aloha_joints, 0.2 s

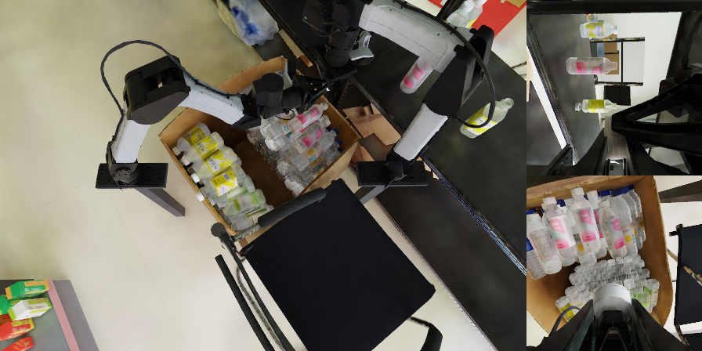R joints 46 97 93 -87 0 111, 203 -184 181, -2 -1 -100, -90 -43 2, 30. L joints -73 125 72 50 -7 -90, 199 -175 169, 41 -91 -3, 1 -3 100, 14. Camera -291 2 829, 33 -1 -94, -1 -100 0
[-1.272, 2.174, 1.263, 0.881, -0.125, -1.572, 0.15, 0.811, 1.691, 1.629, -1.526, -0.002, 1.939, 0.31]

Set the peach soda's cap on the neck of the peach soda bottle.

[-1.275, 2.174, 1.265, 0.879, -0.138, -1.572, 0.30, 0.811, 1.691, 1.629, -1.526, -0.001, 1.939, 0.26]
